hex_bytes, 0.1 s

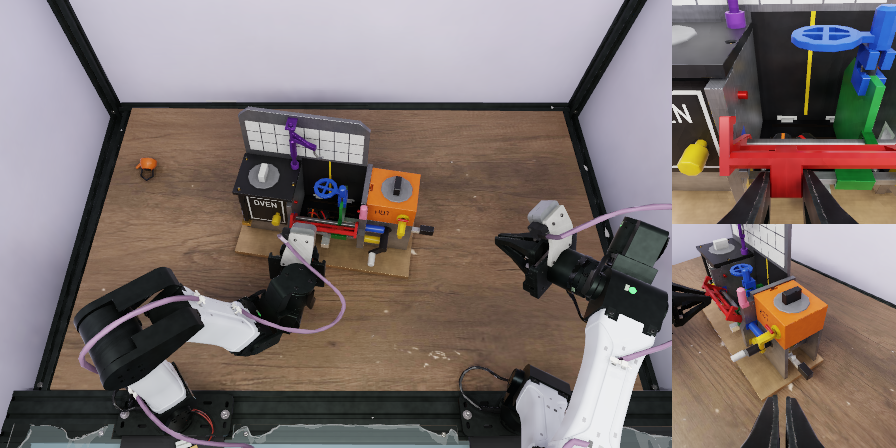R 272 712 394, -64 39 67, 72 -2 70, 2. L -53 856 482, 16 21 96, 99 -1 -16, 16. Camera 979, 1 86 51, 100 -1 0

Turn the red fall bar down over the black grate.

8008008007FD8077F9FA07EE8008038068547FAE57
